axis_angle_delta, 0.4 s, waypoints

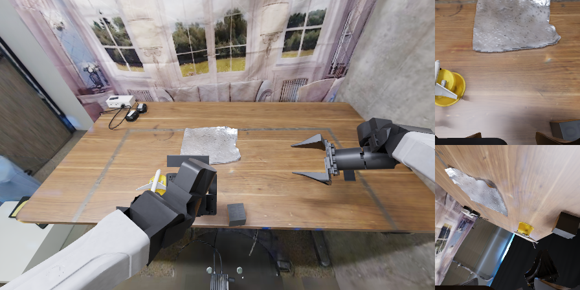R 411 -190 202, 33 78 -53, -89 7 -44, 74. L 324 96 112, 69 0 -73, 0 -100 -1, 74. Camera 112 24 572, 69 2 -72, 1 -100 -1

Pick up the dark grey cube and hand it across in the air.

right position: 0.0 -1.0 1.3; rotation: 0.21 0.69 -0.70 12.8; gripper: 7.4
left position: -1.7 -4.8 -0.7; rotation: 0.02 0.77 0.64 5.4; gripper: 7.4
